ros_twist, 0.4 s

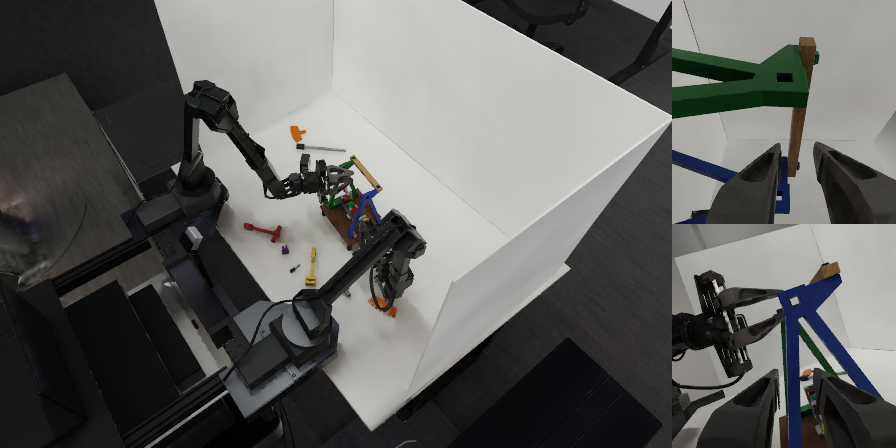R 324 -137 151, 28 89 36, 93 -16 -33, 23. L 354 -15 225, 93 -38 -2, 2 -1 100, 22. Camera -222 -696 1231, 36 46 -81, 79 -61 0

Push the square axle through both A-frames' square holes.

right_twist: {linear: {x: -0.014, y: 0.007, z: 0.033}, angular: {x: -0.23, y: 0.13, z: -0.12}}
right_gripper: {position: 0.055}
left_twist: {linear: {x: 0.006, y: 0.003, z: 0.062}, angular: {x: 0.26, y: 0.06, z: -0.07}}
left_gripper: {position: 0.034}
